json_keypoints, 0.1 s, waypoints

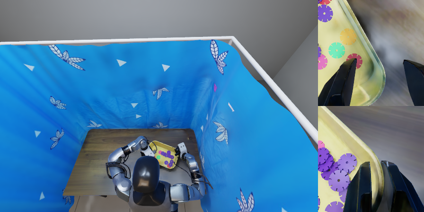R 310 -161 56, 62 46 -64, 45 -87 -20, 11. L 226 45 109, -35 -25 -90, -62 78 2, 49. Camera -82 -58 1075, 64 4 -77, 4 -100 -2
{"right": {"points": [236.5, -216.1, 132.6, 303.4, -147.1, 59.2, 317.4, -173.9, 53.1]}, "left": {"points": [268.4, 75.0, 217.5, 205.0, 72.0, 109.9, 247.9, 18.0, 108.3]}}

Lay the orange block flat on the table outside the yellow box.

{"right": {"points": [236.0, -214.2, 130.2, 306.2, -151.3, 55.3, 315.2, -168.8, 51.6]}, "left": {"points": [272.4, 51.2, 219.4, 215.9, 57.7, 108.5, 250.6, -0.2, 108.0]}}
